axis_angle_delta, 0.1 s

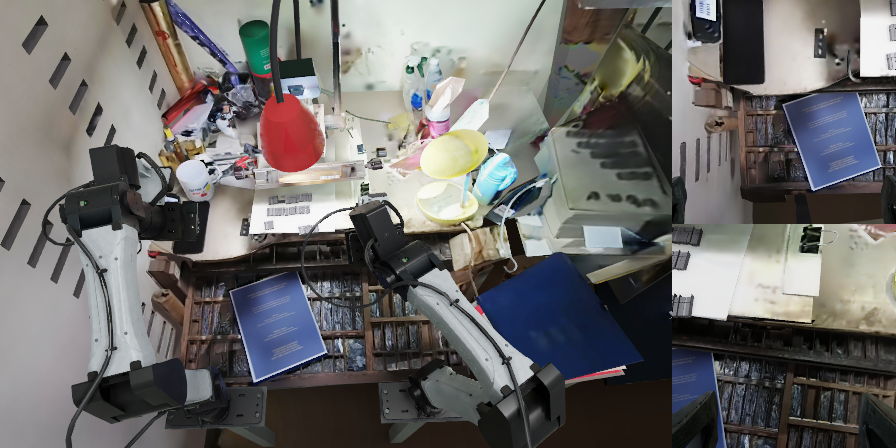R 288 -114 116, 70 8 -71, 13 -99 1, 69. L 278 277 198, 46 2 -89, 0 -100 -2, 98. Camera -152 -46 850, 54 1 -84, -2 -100 -2

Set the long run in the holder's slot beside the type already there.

right position: 1.8 3.4 -0.5; rotation: 0.24 -0.96 -0.17 9.0; gripper: 6.8
